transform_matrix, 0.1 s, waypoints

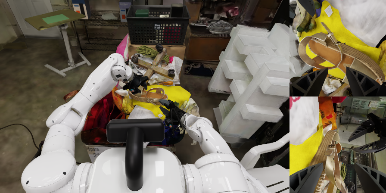R 504 -109 483, 73 68 -10, -2 17 98, 53. L 582 -4 518, 32 -44 -83, -3 88 -48, 42. Camera -162 -18 1173, 72 0 -69, 1 -100 0
right matrix: -0.688 -0.023 0.725 0.504 0.712 0.171 0.681 -0.109 -0.140 0.985 -0.102 0.483; gripper: 0.053
left matrix: -0.945 -0.028 0.325 0.582 -0.179 0.878 -0.444 -0.004 -0.273 -0.478 -0.835 0.518; gripper: 0.042

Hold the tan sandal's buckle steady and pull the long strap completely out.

right matrix: -0.721 -0.061 0.691 0.508 0.665 0.222 0.713 -0.107 -0.197 0.973 -0.119 0.476; gripper: 0.050
left matrix: -0.951 0.004 0.310 0.586 -0.117 0.921 -0.371 -0.007 -0.287 -0.389 -0.876 0.513; gripper: 0.038
